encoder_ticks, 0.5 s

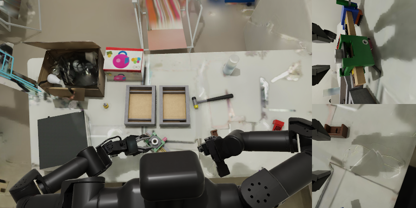R joints -76 -63 124 -130 70 -17 58, 240 -215 90, 25 -2 -97, -33 94 -10, 56. L joints -1 62 -49 -119 -157 -5 22, 254 70 122, 19 -85 -48, 98 22 0, 41. Camera 36 23 1308, 33 0 -94, -3 -100 -1
1179,1328,3462,563,2843,1856,2713,56,2035,2757,1489,691,263,1993,2300,41

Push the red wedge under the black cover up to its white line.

1218,1194,3441,566,2937,1875,2647,55,2034,2757,1491,691,264,1993,2300,41
